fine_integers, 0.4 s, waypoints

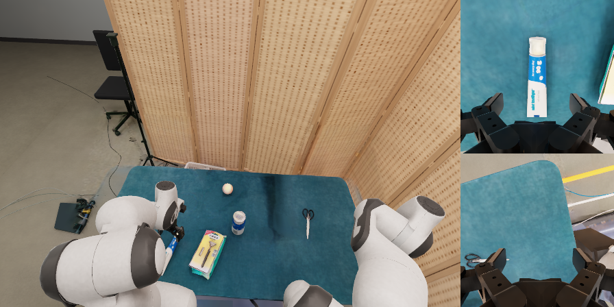R 257 -495 304, 0 0 -100, -98 20 0, 85. L 294 328 117, -20 5 -98, -27 -96 0, 85. Camera -118 37 1154, 69 4 -73, 10 -99 4
25696,-49467,30387,19871,-24326,30,8497,29412,32791,11653,-30692,4189,3280,8492

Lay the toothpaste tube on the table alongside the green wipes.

done
